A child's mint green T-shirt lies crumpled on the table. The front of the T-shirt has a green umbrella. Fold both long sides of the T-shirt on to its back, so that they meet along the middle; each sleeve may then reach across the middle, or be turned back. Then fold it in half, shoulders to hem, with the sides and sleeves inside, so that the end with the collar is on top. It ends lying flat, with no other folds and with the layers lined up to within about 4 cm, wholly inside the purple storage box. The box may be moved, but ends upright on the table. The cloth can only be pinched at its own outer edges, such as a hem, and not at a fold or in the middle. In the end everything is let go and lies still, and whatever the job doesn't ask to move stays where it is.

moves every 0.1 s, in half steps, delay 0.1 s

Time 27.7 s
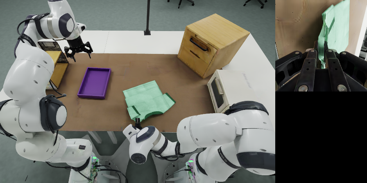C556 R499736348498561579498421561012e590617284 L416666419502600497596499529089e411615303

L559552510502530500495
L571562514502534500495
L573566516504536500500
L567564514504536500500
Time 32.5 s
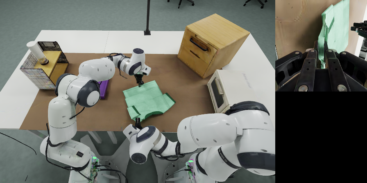C556 R499736348498561579498421561012e590617284 L502747432500600499537499407039e433638344

L504502506
L502502504
hold
hold
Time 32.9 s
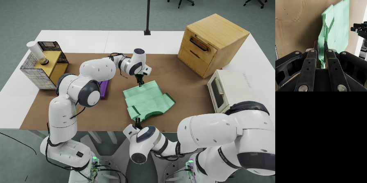C556 R499736348498561579498421561012e590617284 L503748433500600500536500407039e433639345

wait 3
L496510500
L496518502
L496522502
L498524500
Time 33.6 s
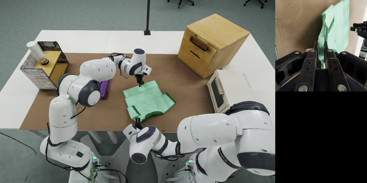C556 R499736348498561579498421561012e590617284 L503749433500600500536500407039e434639345

L498522500
L498520498
L498520498
L498516498
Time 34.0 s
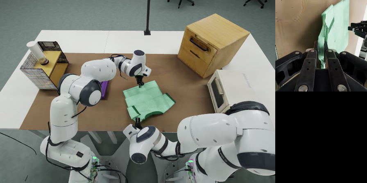C556 R499736348498561579498421561012e590617284 L503752434500600500536500407039e434640347

L498512498
L498506496
L498502496
L498502496
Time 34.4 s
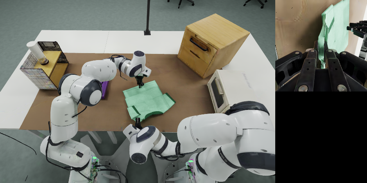C556 R499736348498561579498421561012e590617284 L503754434500600500536500407039e434641347

L498502496500500500461
L498502496500500500461
L498502496500500500461
L496506494500500500476
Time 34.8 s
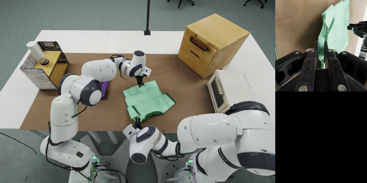C556 R499736348498561579498421561012e590617284 L503753434500600500536500407018e434641347

L496506494500500500488
L496506494500500500488
L496504494500500500488
L496504494
L496504494
L496504494
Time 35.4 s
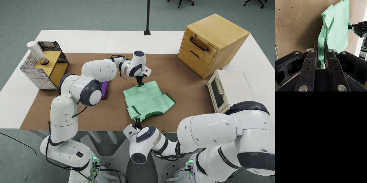C556 R499736348498561579498421561012e590617284 L503753434500600501536500407012e434641347

L496504494
L496504494
L496504494
L496504494
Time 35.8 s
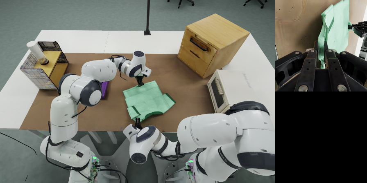C556 R499736348498561579498421561012e590617284 L503753434500600501536501407012e434640346

L496504494
L496504494
L496504494
L496504494
L496504494
L496504494
L496504494
L496504494
L496504494
L496504494
L497464488506500506490
L499426484515500509490
L503386480523500513490
L507354480529498514490
L507338476535496516490
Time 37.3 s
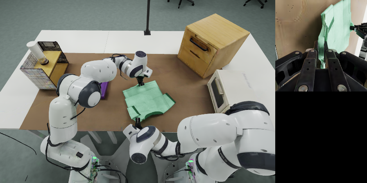C556 R499736348498561579498421561012e590617284 L504745433496600509533510406012e434636341

L500336470537494520490
L496338466539494522490
L494342464539492522490
L494344464539492522490
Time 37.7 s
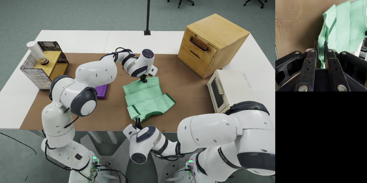C556 R499736348498561579498421561012e590617284 L507724429488595529531531410012e434628329

L494346466539492522490
L494346468537492520490
L496346470535492518490
L493358480529492514490
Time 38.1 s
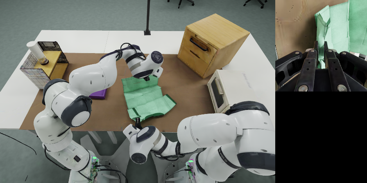C556 R499736348498561579498421561012e590617284 L508704425479586546527551418012e432622318

L489370491525492511490
L481404517514492505490
L474434540504492502490
L470472560494492496490
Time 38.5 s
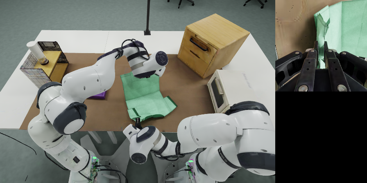C556 R499736348498561579498421561012e590617284 L507692424476581554525559423012e431620314

L465500576486494495490
L474512574484496493490
L487526575479498489490
L495534574479500485490
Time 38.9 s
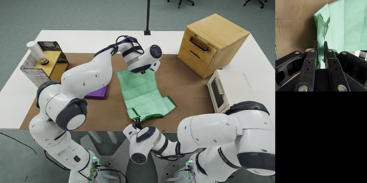C556 R499736348498561579498421561012e590617284 L499694432474583550527556421012e430621317

L500532568479500485490
L500538568479500485490
L500542568479500485490
L504540564479500485490
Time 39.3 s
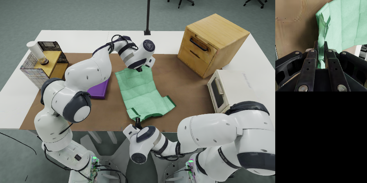C556 R499736348498561579498421561012e590617284 L494704442478589540530545416012e431625325

L502544566479500483490
L502548568479500483490
L502544566481500483490
L504548566479500483490
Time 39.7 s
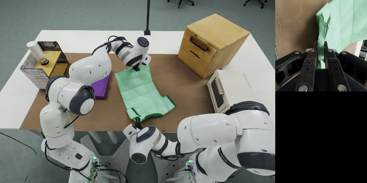C556 R499736348498561579498421561012e590617284 L491713448481593532531537413012e432629332

L504552564477500481490
L508548560479500483490
L508554558477500481490
L509560554475500482490
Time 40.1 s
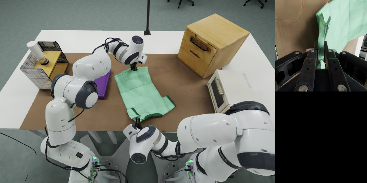C556 R499736348498561579498421561012e590617284 L488724455486596523533527409012e432635341

L511556547475500482490
L511560543473498482490
L510558539473498484490
L510552535475498484490
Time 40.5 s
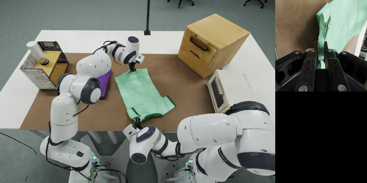C556 R499736348498561579498421561012e590617284 L486736460492599514534516407012e432643350

L514530527479500487490
L515522523483500487490
L515514519487500489490
L515512515487498491490
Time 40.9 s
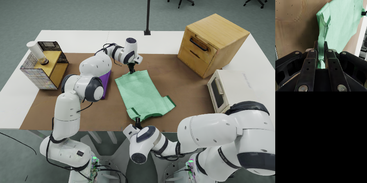C556 R499736348498561579498421561012e590617284 L485746463495600507535508407012e432651356

L513508513487498491490
L513504513489498491490
L511502511489498491490
L511498509489498491490
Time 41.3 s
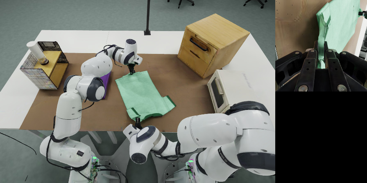C556 R499736348498561579498421561012e590617284 L485750465495600505535506407012e432655359

L511498509489498491490
L511498509489500491490
L511494509491500491490
L510488507491498491490
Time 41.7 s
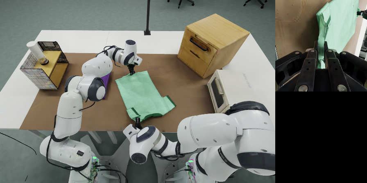C556 R499736348498561579498421561012e590617284 L485753465496600504535505406012e433657360

L510488503492498493490
L510488503492498493490
L510486503492498493490
L510486503492498493490
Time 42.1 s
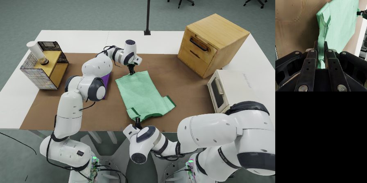C556 R499736348498561579498421561012e590617284 L485753466497600503535504406012e432658361

L508486504494500494490
L506486508496500494490
L506486508
L504486508
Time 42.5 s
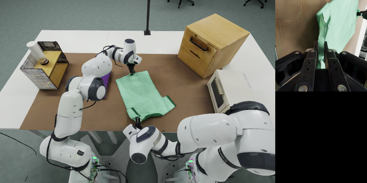C556 R499736348498561579498421561012e590617284 L486753465499600499535499406012e432659362

L502490506
L500494502
hold
hold
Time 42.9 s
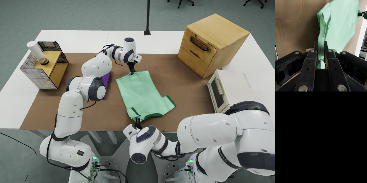C556 R499736348498561579498421561012e590617284 L487751466501600499535499406012e432660362

hold
hold
R500500500500500500524 L498500498500500502522
R500500500500500500524 L498500498500500502522
R500500500500500500524 L498500498500500502522
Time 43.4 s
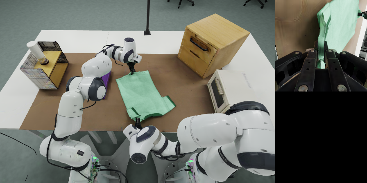C556 R499736348498561579498421561018e590617284 L487751466501600499535499406016e432660362

R500500500500500500512 L498500498500500502514
hold
hold
hold
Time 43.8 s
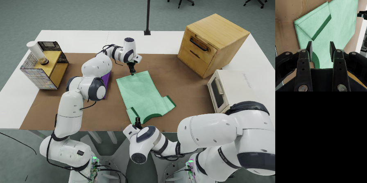C556 R499736348498561579498421561036e590617284 L487751466500600499535499406034e432660362

hold
hold
hold
hold
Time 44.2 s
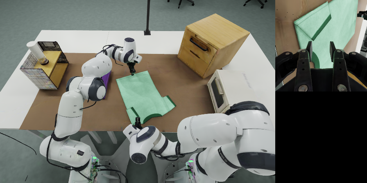C556 R499736348498561579498421561036e590617284 L487751466500600499535499406034e432660362

hold
R501466490484500499500 L496470500
R501432478470500500500 L496440498
R501410478462504498500 L483414489
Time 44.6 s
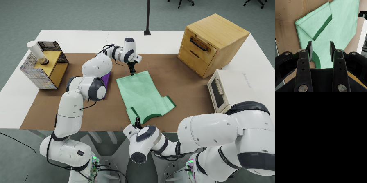C556 R499736348498564577498423564036e592617283 L486751466500600499535499406034e432659361

R499396480462504500500 L475398480
R497420486470506502500 L458404465
R495452490474508502500 L443418451
R496480492480510499500 L440436442
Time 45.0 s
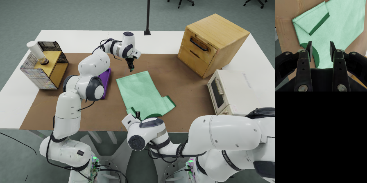C556 R499721347499577564504436577036e602616277 L482736465498600501536502407034e430652357

R496496496480512497500 L436446432
R494500498482514497500 L435448426
R492502502482516495500 L435448422
R492504504482518493500 L435446422
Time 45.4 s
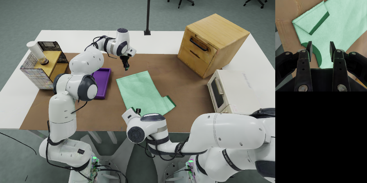C556 R499720348500580559511441580036e603616277 L474728459498600499536500407034e425643352

R490506505482518493500 L437446424
R488508507482518493500 L437446426504502494500
R488508507482518495500 L439448428504502494500
R488508507482518495500 L440448430504502496500
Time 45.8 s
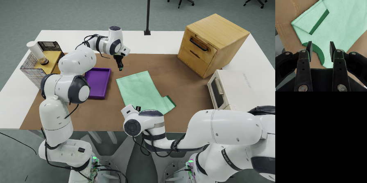C556 R499719349504584555518446582036e601616280 L463720451498600498536499407034e420633342

R489508509482518495500 L440450432506502496500
R491508509482520495500 L442450431506502496500
R491508509480520495500 L440450432504502496500
R490508507480520495500 L440450434504502496500
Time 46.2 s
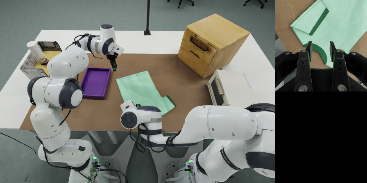C556 R498719352508587548528451583036e598616282 L452710442498600498536499407034e417624330

R488508507480520495500 L438448434
R488508505480520495500 L436448432
R488508505480520495500 L436448430
R488510507480520495500 L438448430
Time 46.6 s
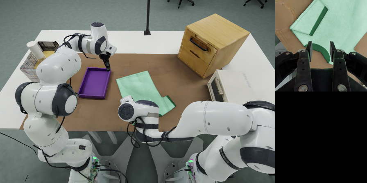C556 R498719355511590542536457583036e595617285 L443702435499600499536500407034e415619319

R488512507480520497500 L438450430
R486514507480520497500 L438452430
R487518509480524499500 L438454430
R485522511480526501500 L436456430
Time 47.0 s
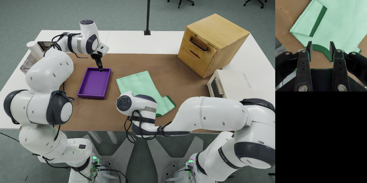C556 R497719358513593536544463582036e592617288 L432694426499600499536500407034e414616309

R483526513478526501500 L438460432
R481532519478528503500 L438462432
R479536523478530505500 L438466434
R479540523478530505500 L440468436
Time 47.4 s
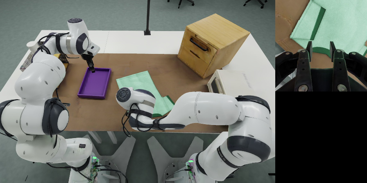C556 R496721361513595529554469578036e589618292 L423688419499600499536499407034e413615300

R476542526478530507500 L438470436
R472544528477530511500 L438470434
R468544528479528511500 L440470436
R468546530479530513500 L440470436
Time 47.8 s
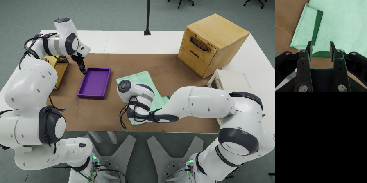C556 R495726367511597520567478571036e585619297 L412683410499600499536499407034e413615291

R468546530479530513500 L438470436
R468546528479530513500 L440472440
R468552528479528511500 L440472442
R468554526481526511500 L443474445
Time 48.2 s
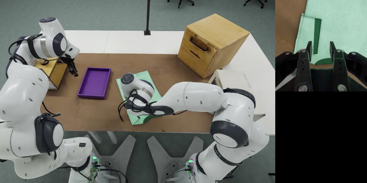C556 R493731374506599511579489560036e582621303 L401677401500600499536499407034e413615283

R467554522483524509500 L449478451
R471544512484518507500 L464486466
R474544504486512505500 L474492476
R476542497488508505500 L481498483
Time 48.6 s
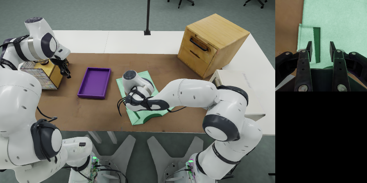C556 R492737378502600506585495552036e579623307 L395673395502600500536499407034e413616278

R478544495490508503500 L481500485
R480542495490506503500 L481500487
R482538495490506503500 L481500487
R484536495490506503500 L481500489
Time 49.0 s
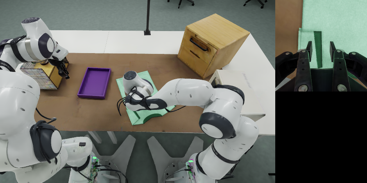C556 R491740379501600505586496550036e577624309 L394672394502600500536499407034e413616277

R484534495490506503500 L483500489
R484534493490504503500 L483498489500502506500
R484532493492504500500 L483498489500502506500
R485526491492502500500 L483500491500502506500
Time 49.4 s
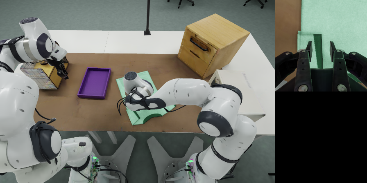C556 R491744379500600504587498549036e576625311 L393672393503600500536499407034e413616276

R485522489492502500500 L486502493500502506500
R485518489492502500500 L488502495500502506500
R485516489492502500500 L488502495500502506500
R485516489492502500500 L490502495500502506500
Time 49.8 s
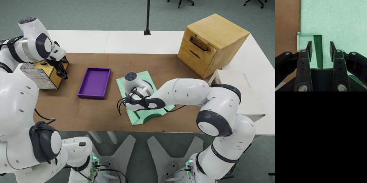C556 R490744379500600504587498548036e576626311 L393672392503600500536499407034e413616276

R485516489492502500500 L492502496500502506500
R487514491494500500500 L496502498
R490510493
R492504495
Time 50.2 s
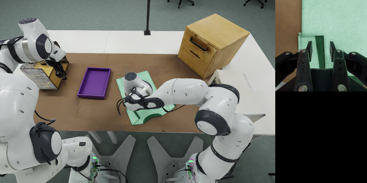C556 R489746379500600501588500547036e575626312 L391672391500600499535499406034e413616275

R496498494 L500500504
R500496494 L498500504
R504496496 L498500504
R506496496 L498500504
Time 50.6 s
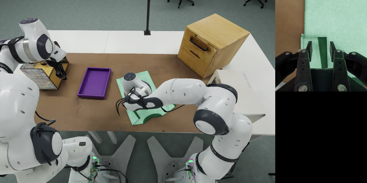C556 R488747379499600501588500547036e574627313 L391672391500600499535499406034e414616275

R506496496 L500500506
R506496498 L500500506
R504496498 L500500506
R504496498 L500500504
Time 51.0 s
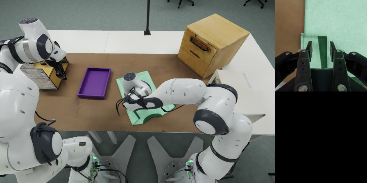C556 R488747378500600500588500548036e574627313 L391672391500600499535499406034e414616275

R504496498
R502496500
R502496500
R502498500
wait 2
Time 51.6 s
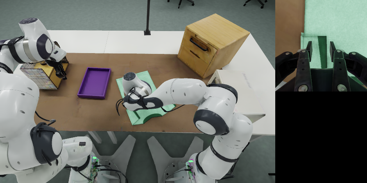C556 R488746378500600500588500548036e574627313 L391672392500600500535500406034e414616275

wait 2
R508510496
R511516491
R515522489500498500500
R513522489
R510522493
R506522498
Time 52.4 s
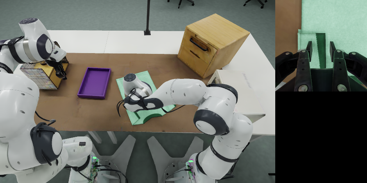C556 R491749376502600499587499549036e574627313 L391672392500600500535500406034e414616275

R502524500
R502524502
R500520502
R498516504
